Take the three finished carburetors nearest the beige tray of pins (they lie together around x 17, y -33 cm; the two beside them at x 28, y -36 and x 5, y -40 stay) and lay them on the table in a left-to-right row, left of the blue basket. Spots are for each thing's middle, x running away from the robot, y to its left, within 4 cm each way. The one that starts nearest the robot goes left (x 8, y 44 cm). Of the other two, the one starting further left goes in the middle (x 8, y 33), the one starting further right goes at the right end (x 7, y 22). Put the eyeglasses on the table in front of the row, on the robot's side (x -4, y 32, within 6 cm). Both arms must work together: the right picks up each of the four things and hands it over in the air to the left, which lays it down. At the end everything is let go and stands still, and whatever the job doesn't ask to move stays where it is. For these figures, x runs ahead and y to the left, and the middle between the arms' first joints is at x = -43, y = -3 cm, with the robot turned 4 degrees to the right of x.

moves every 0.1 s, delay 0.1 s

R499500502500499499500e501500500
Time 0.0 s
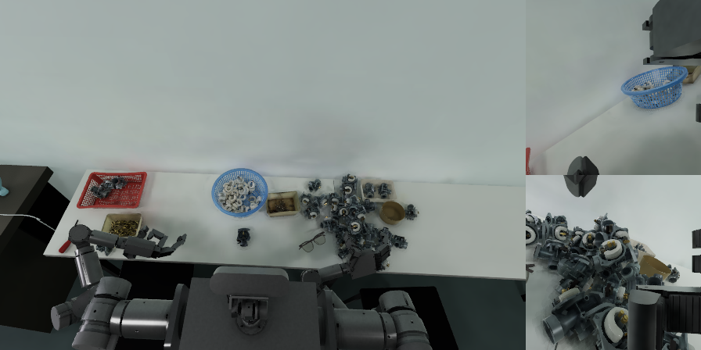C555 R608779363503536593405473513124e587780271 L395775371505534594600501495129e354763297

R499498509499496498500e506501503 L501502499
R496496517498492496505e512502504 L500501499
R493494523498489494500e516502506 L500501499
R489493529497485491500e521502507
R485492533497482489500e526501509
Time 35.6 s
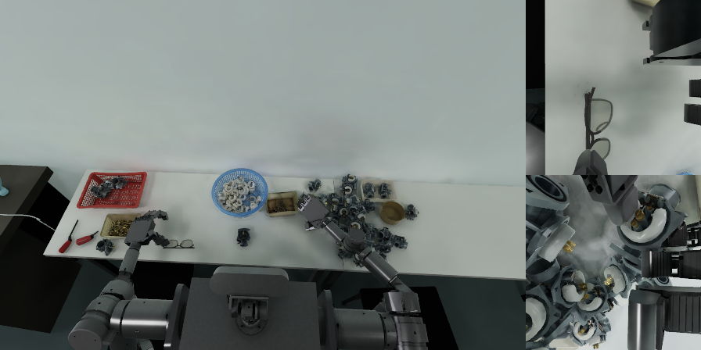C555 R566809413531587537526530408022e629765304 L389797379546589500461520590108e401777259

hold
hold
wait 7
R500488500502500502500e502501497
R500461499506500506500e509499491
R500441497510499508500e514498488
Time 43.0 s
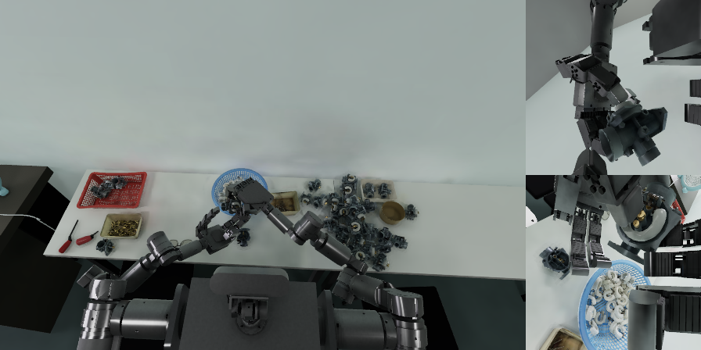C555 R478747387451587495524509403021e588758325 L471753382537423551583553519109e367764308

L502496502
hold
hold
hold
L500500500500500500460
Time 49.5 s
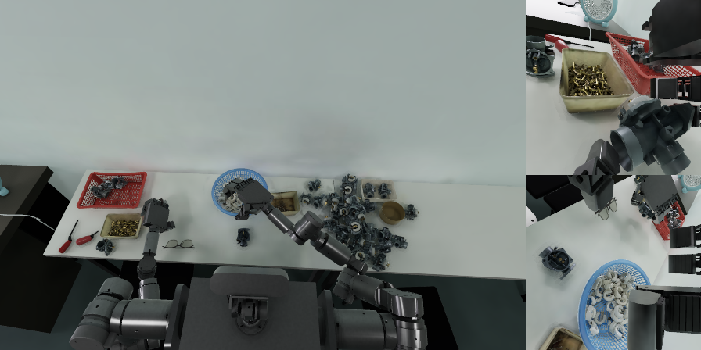C555 R478747387451587495525509403077e588758325 L373801398442582498464477591064e403779272

L500519501497499499490e497500503
L500502501
hold
hold
hold
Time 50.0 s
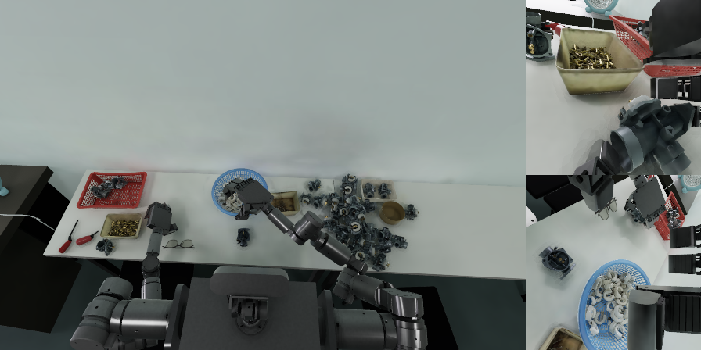C555 R478747387451587495525509403077e588758325 L373810398443582493463482591064e401779274

R500500500500500500511 L500500500500500500540
R500501500500500500511 L500500500500500500540
R500500500500500500505 L500500500500500500537
L500500500500500500520
L500500500500500500508
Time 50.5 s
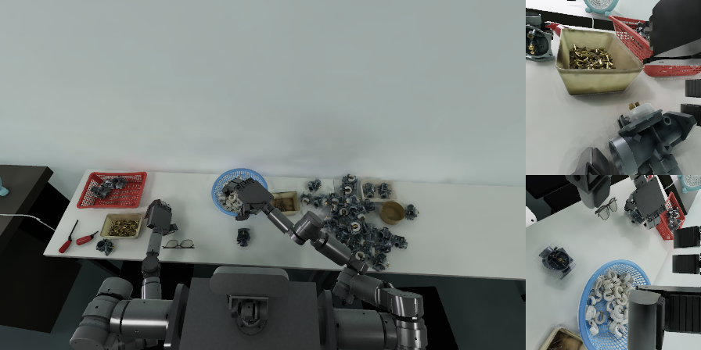C555 R478747387451587495525509403086e588758325 L373810398443582493463482591104e401779274

hold
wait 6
L500487500503500501500e502500498
L500458499509500502500e504499492
L501439496512500503500e505499488
L500451495509500504500e504499490
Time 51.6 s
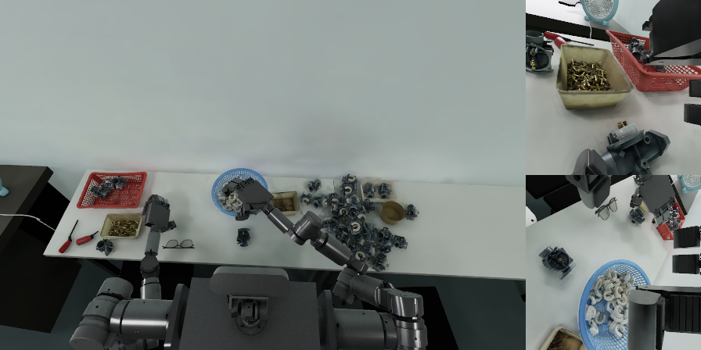C555 R478747387451587495525509403086e588758325 L373797399442581502464472589108e402779273

L500480497504500502500e502500496
L500497499
hold
hold
hold
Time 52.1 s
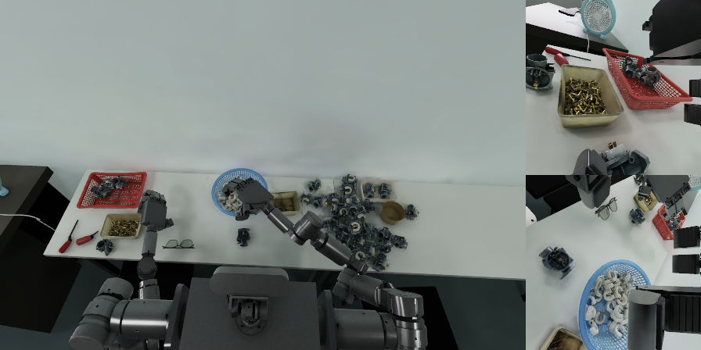C555 R478747387451587495525509403086e588758325 L373787397440579507464466587108e403779270

R502502505e501501499
R509508518503503499500e504501500
R519515533506505497500e509500501
R531522547508506494500e513500502
R541529556509507492500e516499502
R551534559511507490500e519499502
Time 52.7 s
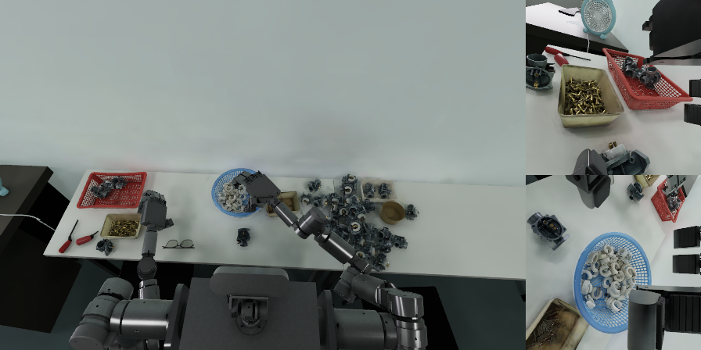C555 R488754402455589506518516403087e592758325 L373787397440579506464466587108e403779270

R560539558511506489500e521499501
R568542554509505488500e522498501
R574545547508504486500e522497501
R576546538507502486500e522497500
R572544526504501488500e521496500
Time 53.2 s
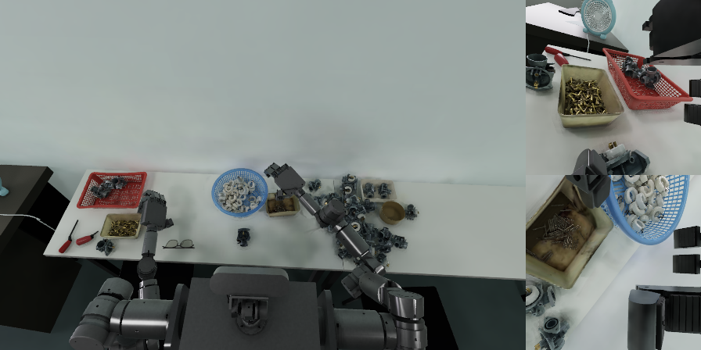C555 R525776430479594526515529406087e603758325 L373787397440580506464466587108e403779270

R567540517502500489500e519496499
R560535510501499491500e516496499
R549529504500499493500e513497499
R535521500499499495500e510498499
R520512499499499497500e506499499
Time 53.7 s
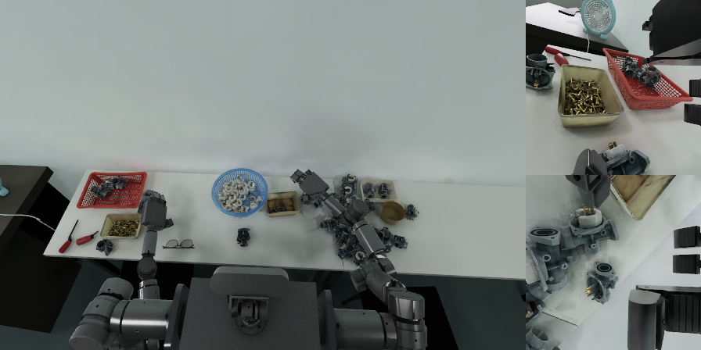C555 R556796436495596528520528406087e612756324 L373787397440580506464466587108e403779270

R507503499e502500499
hold
hold
hold
hold
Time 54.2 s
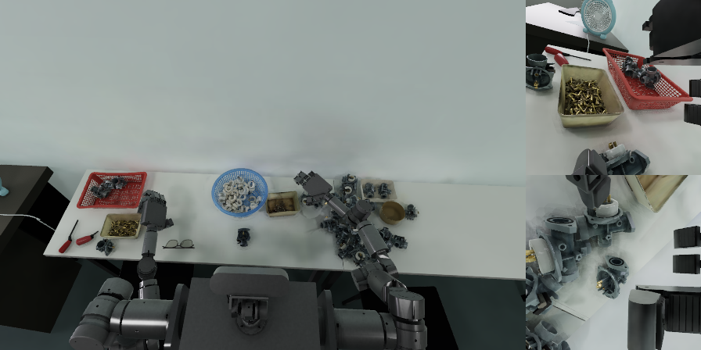C555 R560798436497596527522527406087e613756324 L373787397440580506464466587108e403779270

R501510500499502498500e498501500
R503530498495506493500e497502500
R505544494492508489500e496502500
R505536493493506491500e497502500
R502515496497503497500e498501500
R500503499
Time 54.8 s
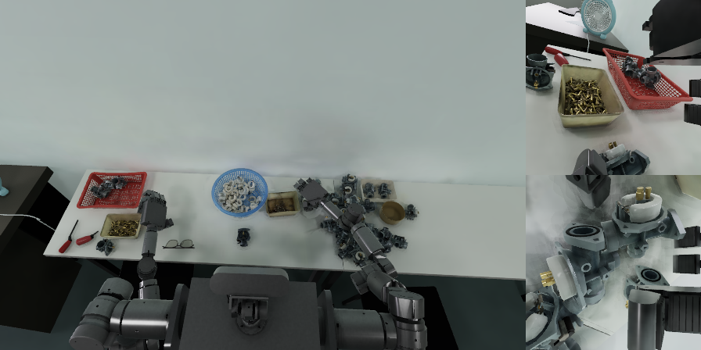C555 R562812434512598518515516402087e612756324 L373787397440580506464466587108e403779270

hold
hold
hold
hold
R500500500500500500460
R500500500500500500460
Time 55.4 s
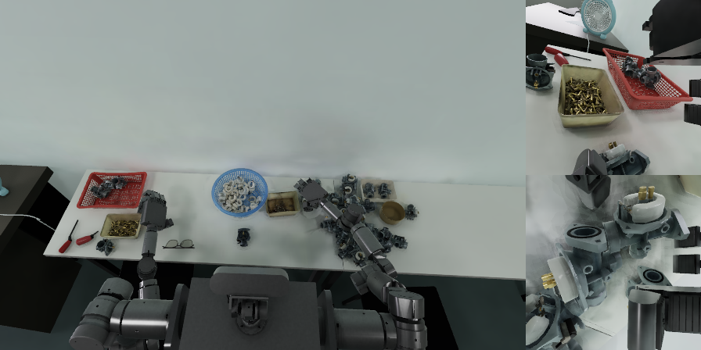C555 R562813434512598518515516402067e612756324 L373787397440580506464466587108e403779270

R500500500500500500496
R500500501500500500488
R500500501500500500507
hold
R500500500500500500505
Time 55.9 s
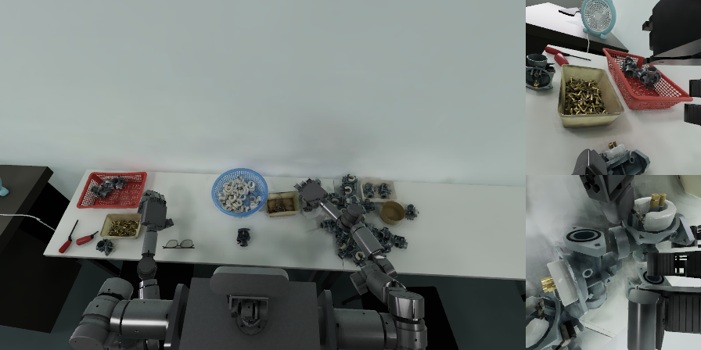C555 R562813433512598517515516402038e613757324 L373787397440580506464466587108e403779270

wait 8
R500485500502498504500e507501497
R501449499509494512500e521504489
R503424494514491516500e529506483
R503438490511492512500e523504486
R503473494505496504500e510501494
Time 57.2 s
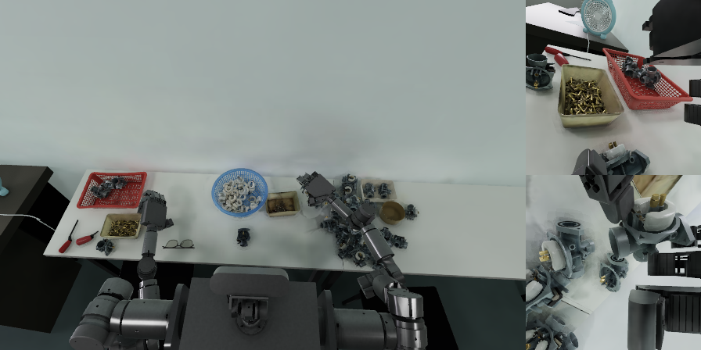C555 R562790432493595532519532407038e619758320 L373787397440580506464466587108e403779270

R501496498
hold
hold
hold
hold
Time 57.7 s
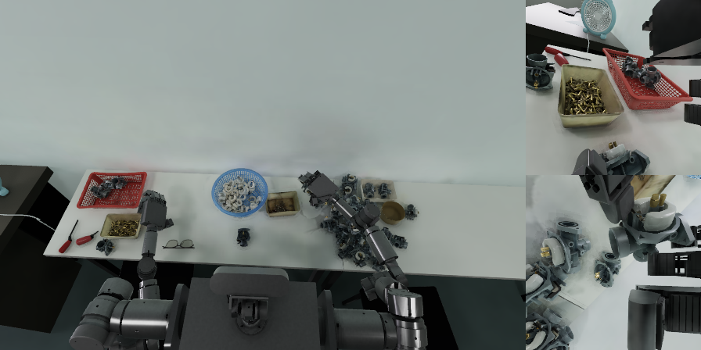C555 R563788431491594533521534408038e621759318 L373787397440580506464466587108e403779270

R491502498e496502500
R468507490499498500500e487507498
R440508479499496500500e475514495
R418503469500495501500e464518491
R405490462502496504500e456520487
R401471458504499507500e451519483
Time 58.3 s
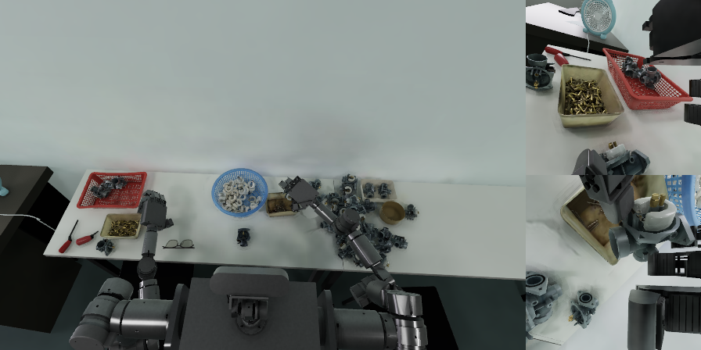C555 R534788422488594533525535410038e609764315 L373787397440580506464466587108e403779270

R406451457504501511500e448515480
R423435460505503514500e449510479
R443427467505506515500e453506479
R462430474503506516500e460502482
R478444480501505514500e470500486
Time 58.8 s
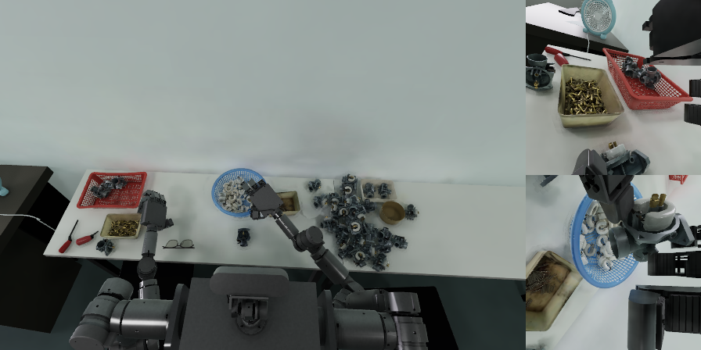C555 R492757403469585542512548413038e584770307 L373787397440580506464466587108e403779270

R491465490501504508500e482499492
R497488497500502503500e494499497
hold
hold
hold
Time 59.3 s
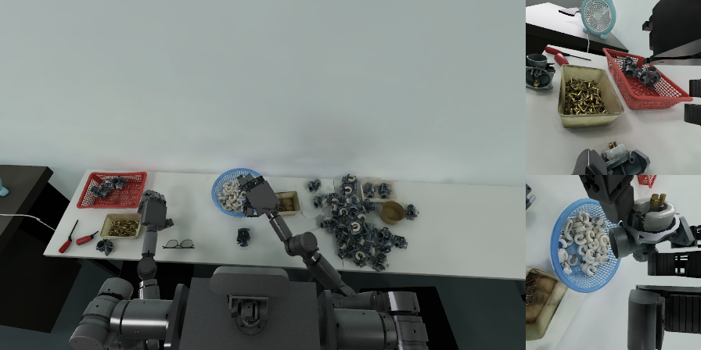C555 R488745400463581545501549413038e576770304 L373787397440580506464466587108e403779271

hold
L501493502e506500503
L503478504502501500500e517500509
L501466503503502502500e527499515
L499466500501500500500e532497519
L497477496498498500500e528496519
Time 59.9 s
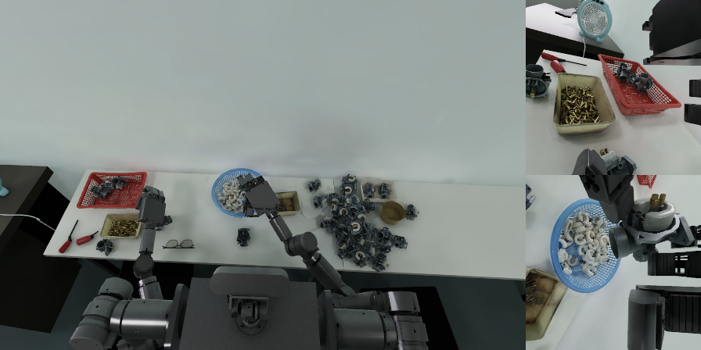C555 R488745400463581545501549413038e576770304 L374778398440580509466464587108e410778274

L496489494497498501500e519496512
L498497497e507499505
hold
hold
hold
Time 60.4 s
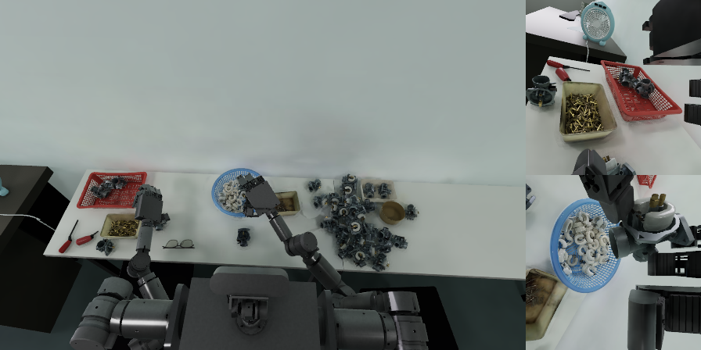C555 R488745400463581545501549413038e576770304 L373774397440580506464467587108e418777278

hold
L504500502501501498500e500500501
L513502506503502491500e502499501
L526504510505504483500e503499501
L538505514507506476500e504498501
L549504516508507469500e505498501
L558501516508508463500e505498501
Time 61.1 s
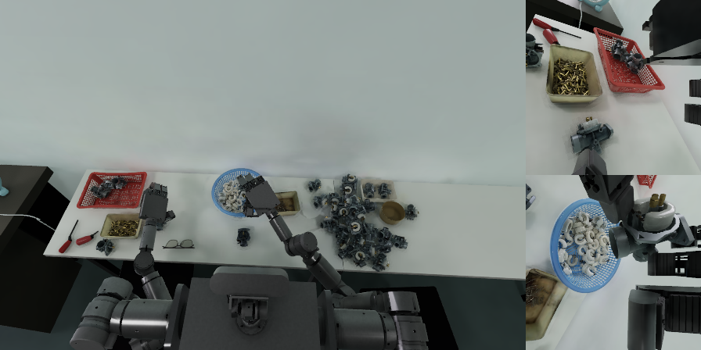C555 R488745399463581545501549413038e576770304 L386776401467593516461471588109e419777278

L565497515507509458500e506497501
L569493513506509453500e507497501
L570488510505510450500e507497501
L569484506503510448500e507496501
L566482503500510447500e507496500
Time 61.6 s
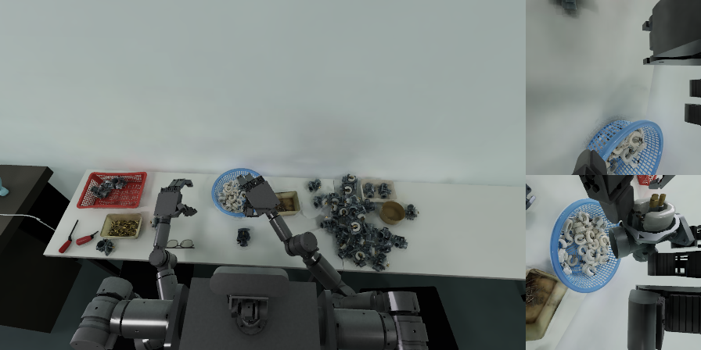C555 R488745399463581545501549413038e576770304 L424772407554581522463499593109e423775279

L561481500497511447500e506496501
L555481497494511448500e506497500
L548484496492510451500e505497500
L541488496491509455500e505497500
L535491496490509459500e505497500
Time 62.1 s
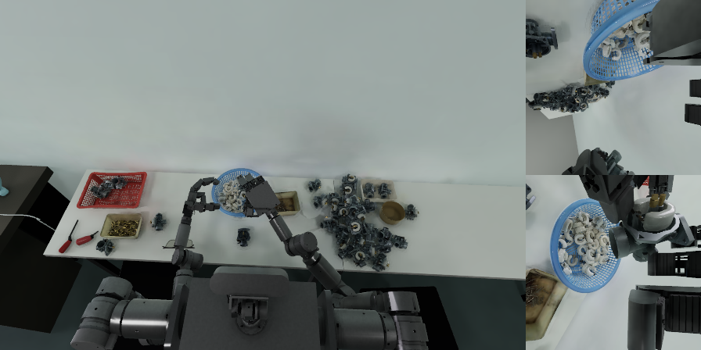C555 R488745399463581545501549413038e576770304 L454763405600499501500533594109e426773278

L530495496489508464500e504497500
L525499497490506470500e503498500
L520501497491505476500e502498500
L514500498493504482500e501499500
L509501499496503491500e501499500
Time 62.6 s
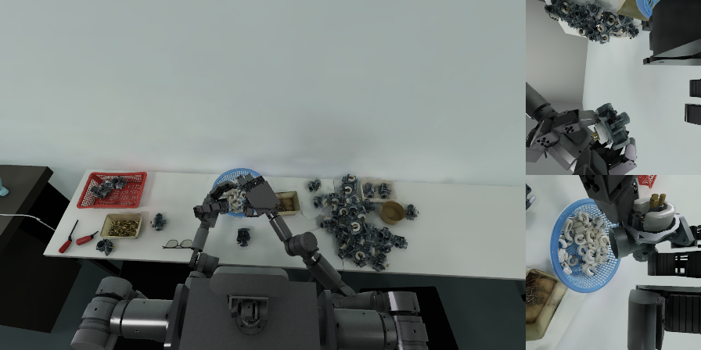C555 R488745399463581545501549413038e576770304 L468761402582443496534542585109e428772278

L503501500498501496500e500500500
hold
hold
hold
hold
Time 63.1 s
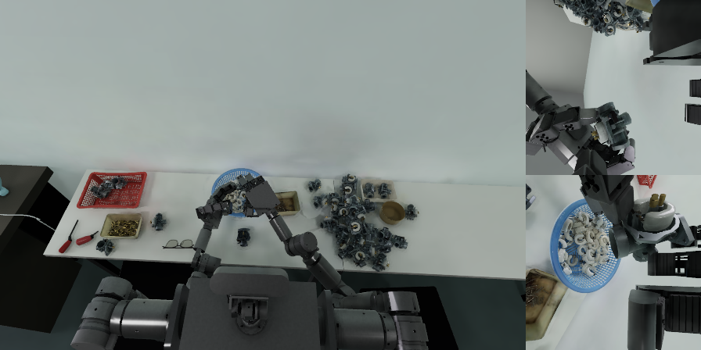C555 R488745399463581545501549413038e576770304 L470761402578437496538542583109e428772278

L505497499500501502500e501499500
L516490498500502504500e505497500
L528483497501502508500e511494500
L533477497502501510500e514492501
L529473497502500509500e514492501
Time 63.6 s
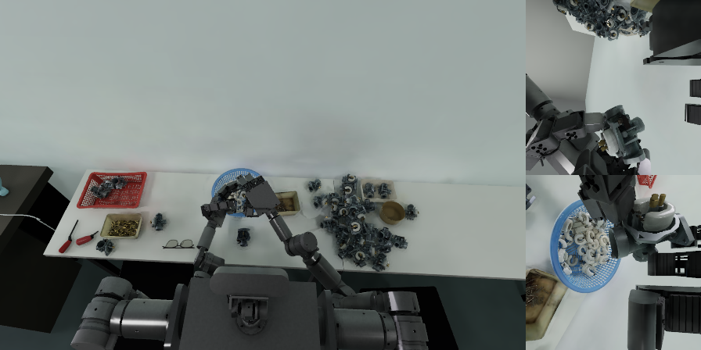C555 R488745399463581545501549413038e576770304 L478756401583444494536544582109e431770278

L521475498502499507500e509494501
L512484499502499505500e506496501
L505495499501500503500e502499501
hold
hold
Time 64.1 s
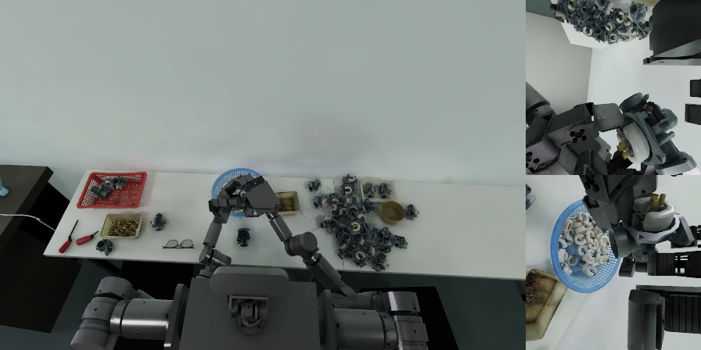C555 R488745399463581545501549413038e576770304 L486748400588453493531545584109e435768278

hold
hold
L500500500500500500460
L500500500500500500460
L500500500500500500476
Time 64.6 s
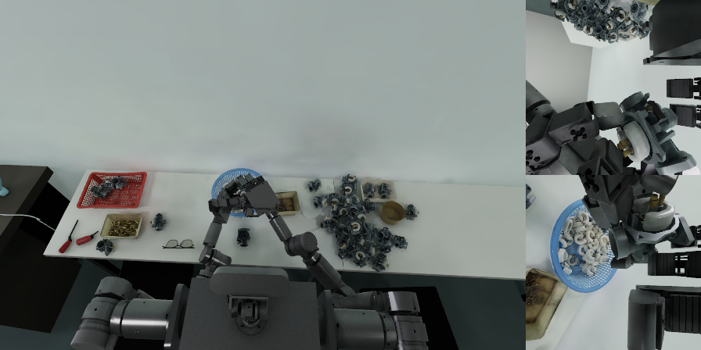C555 R488745400463581545501549413038e576770304 L486747400588452493531545584068e435768278

L500500500500500500467
L500500500500500500491
L500500500500500500491
L500500500500500500491
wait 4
R500500500500499500540
R500500500500500500540
R500500500500500500538
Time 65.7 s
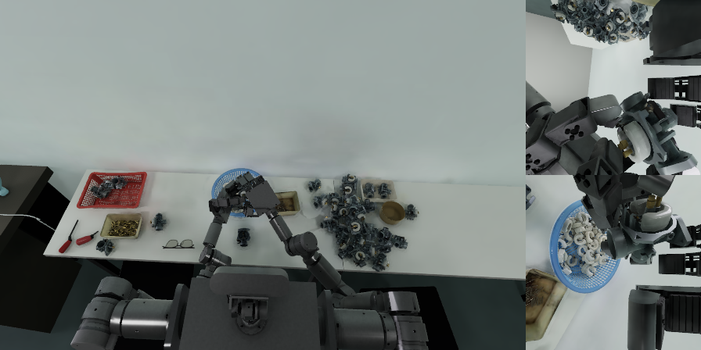C555 R488745399462581545502549413066e576770304 L487748400588453493531545584056e435768278

R500501500500500500527
R500500500500500500511
hold
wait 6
L491512504e494504503
L471532511e482511507
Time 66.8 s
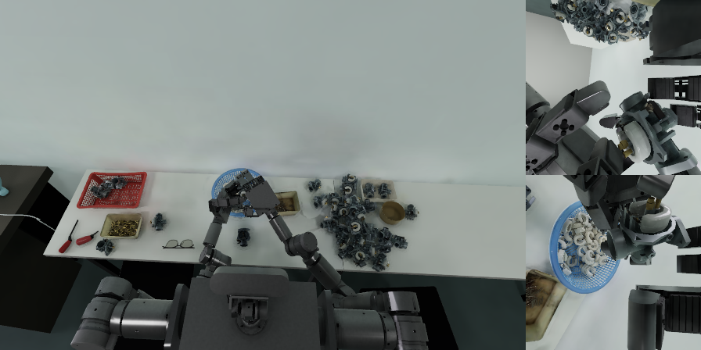C555 R488745399462581545502549413096e576770303 L486748400587452493532545584056e435768279

L466535511e478512508
L480515506e487507505
L497501501
hold
hold
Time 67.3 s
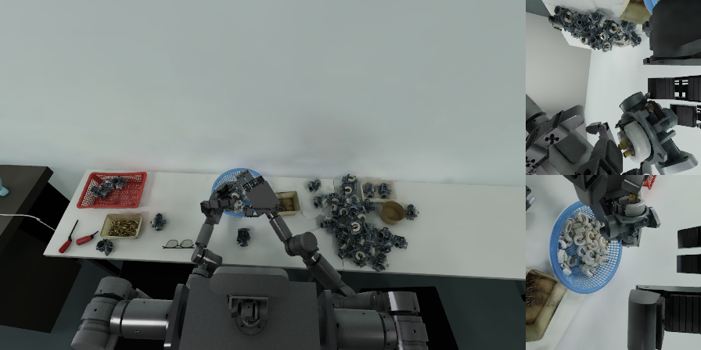C555 R488745399462581545502549413096e576770303 L476758404588452493531545584056e429771281

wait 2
L499501500501501502490e498501501
L497504498505502508490e492504502
L494510496510503518490e484507504
L488512496513505522490e476509507
L485518494516507530490e469510510
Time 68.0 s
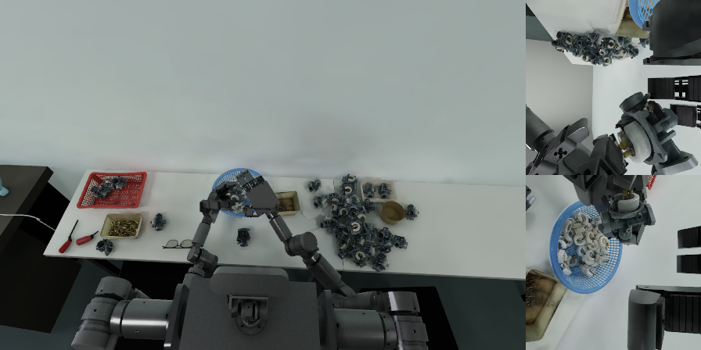C555 R488745399462581545502549413096e576770303 L474761403594470485527541587056e423773283

L480525493519509536490e462510511
L472530493521510540490e457508514
L464533493521511542490e453506515
L455536494521513544490e450502517
L445537496520514546490e449498518
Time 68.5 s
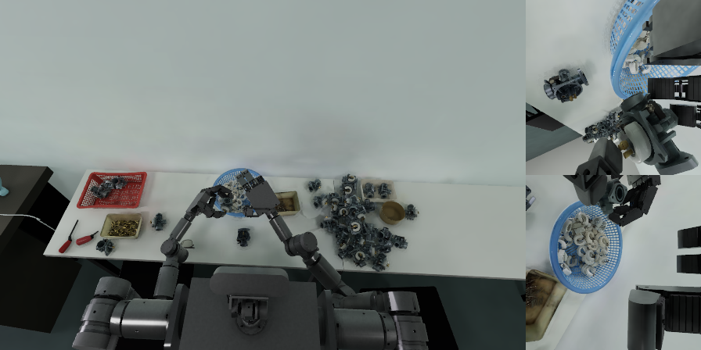C555 R488745399462581545502549413096e576770303 L459776400582548471522520595056e402777290

L437533497518514545490e450494517
L429528498516513543490e451490516
L428520499514513539490e455487514
L429514499511512536490e459485513
L435507499508510531490e465485511
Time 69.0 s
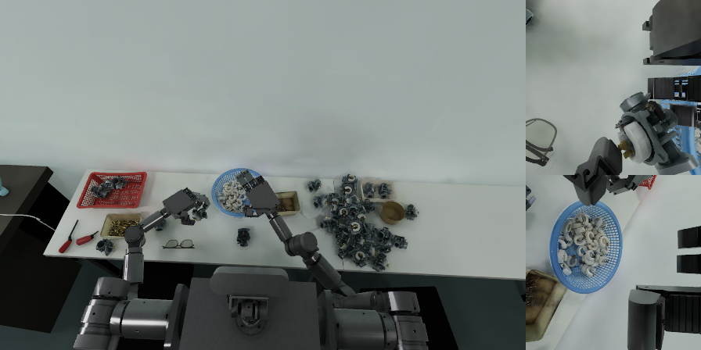C555 R488745399462581545502549413096e576770303 L423791400513598484536510593056e377773300

L445502499506508525490e472486509
L458499499504506518490e480489506
L476499499502504510490e489493504
L492500500501502503490e496498501
hold
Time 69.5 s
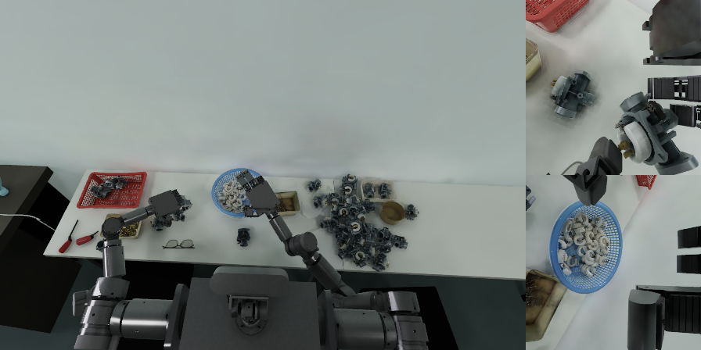C555 R488745399462581545502549413096e576770303 L401792400478597494543515589056e366767304

hold
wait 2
L499511502e503502498
L499536505500499501490e508505496
L500556504499498502490e512508494
L501547500e511506495
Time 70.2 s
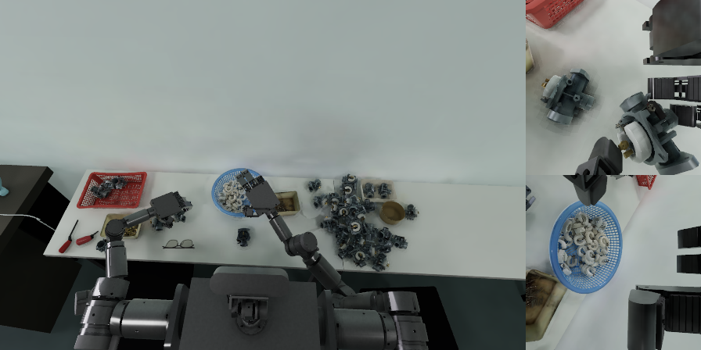C555 R488745399462581545502549413096e576770303 L400802402476597496542515590056e367768304

L502520498e505503498
L501503499
hold
hold
hold
R500500500500500500481 L499500500499499501540
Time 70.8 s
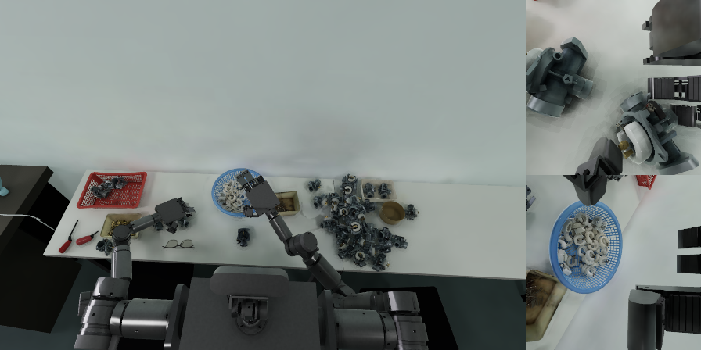C555 R488745399462581545502549413096e576770303 L400811401476597494542516589056e370770302

R500500500500500500481 L500500500500499501540
R500500500500500500508 L500500500500500500540
L500500500499500500528
L500500501500500500514
hold
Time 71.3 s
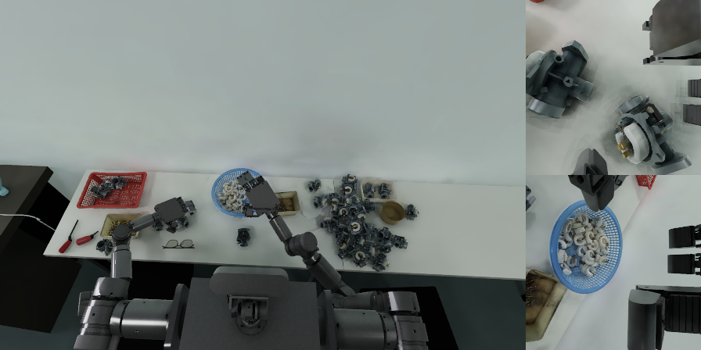C555 R488745399462581545502549413075e576770303 L400811402476597493541516590107e370769302

hold
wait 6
L500486500501501499500e497498501
L500458499502502495500e490495504
L500440496502504494500e486492506
L499452494502504496500e489493506
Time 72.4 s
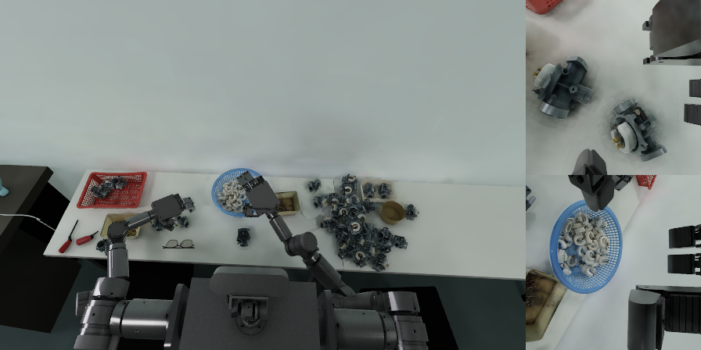C555 R488745399462581545502549413075e576770303 L400799401480598495543514589108e368768303

L499481497e495497502
L500497500
hold
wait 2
R502508502500499498500e505501502
R509530506501497491500e517502507
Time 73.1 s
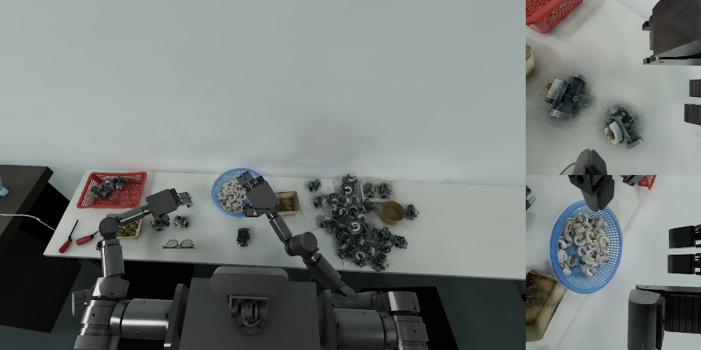C555 R488745399462581545502550413075e578770304 L400789400484599497546510588108e365767305

R522555514502495484500e533502512
R540574522501494479500e547499517
R564582532501495475500e557494520
R589577539500496475500e563487521
R611564543500498477500e568480520
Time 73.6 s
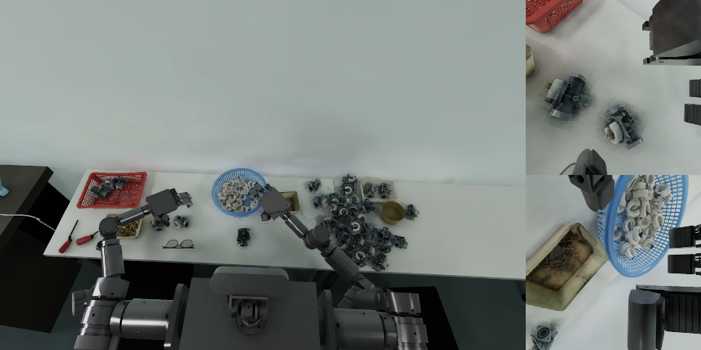C555 R510779410489590543527544415075e599769310 L401789400484599497546510588108e365767305

R620540543499500481500e565473517
R620518538499502485500e558470512
R610501532501503488500e549471507
R584492522501503493500e536476504
R552492513502503496500e521485501
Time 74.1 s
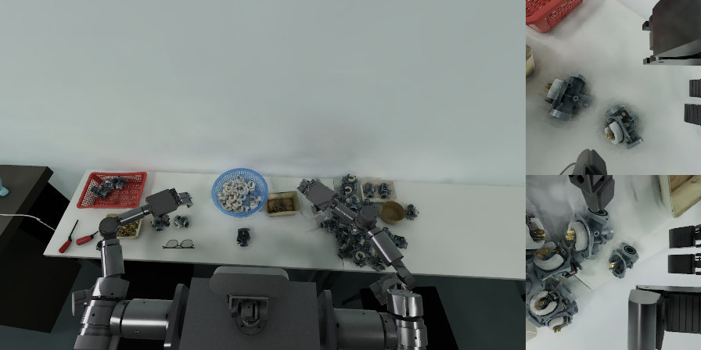C555 R571794428517589542537533413076e629756317 L401789400484599497546510588108e365767305

R519496504e508495500
R503499500
hold
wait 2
R501512502501501497500e495503501
R502537505502503490500e482509502
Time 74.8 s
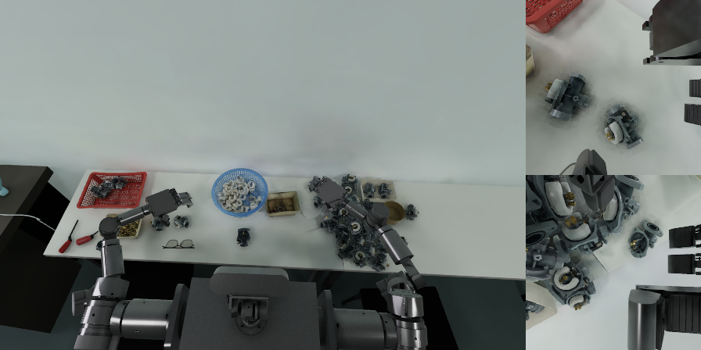C555 R581793430521588543537534413076e633753317 L401789400484599497546510588108e365767305

R499553503502503485500e474514502
R496544500502502488500e478511501
R497518499501501495500e490505500
R498503499
hold
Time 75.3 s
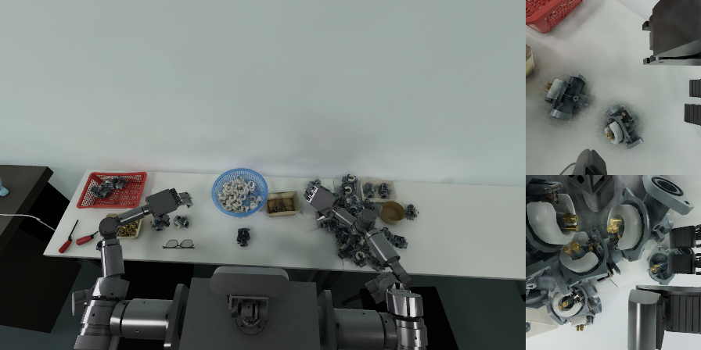C555 R580811430537582544540529413076e625758317 L401789400484599497546510588109e365767305

hold
hold
R500500500500500500460
R500500500500500500460
R500500500500500500493
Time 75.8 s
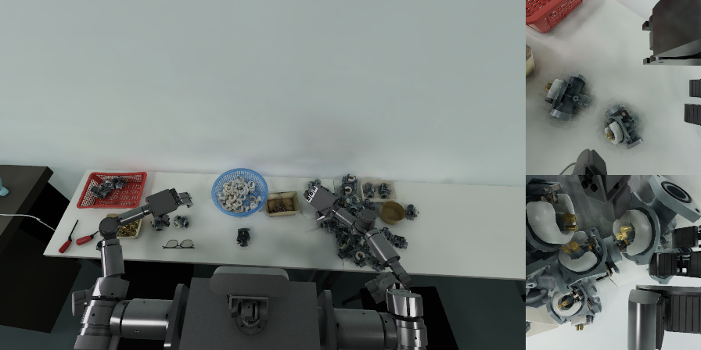C555 R580811430537582544540529413044e625758317 L401789400484599497546510588109e365767305

R500500500500500500493
R500500500500500500493
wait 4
R500491501501499502490e503499499
R500469501505497506490e510500494
R501446499509495509490e516500488
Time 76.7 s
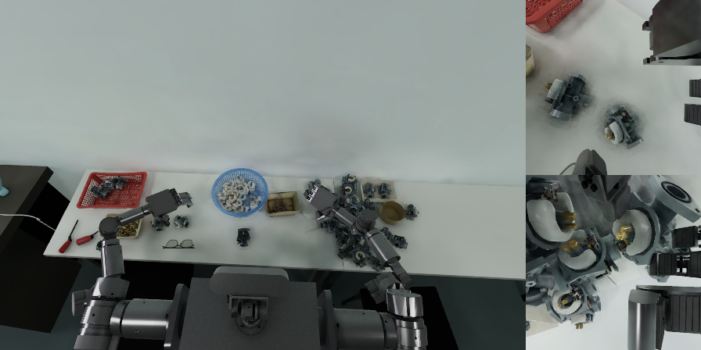C555 R579808430535582546540531414044e626758317 L401789400484599497546510588109e365767305

R502435494510493509490e519500486
R502439491510492506490e518499487
R502460492507495503490e512499492
R501486496503498501490e505500496
hold
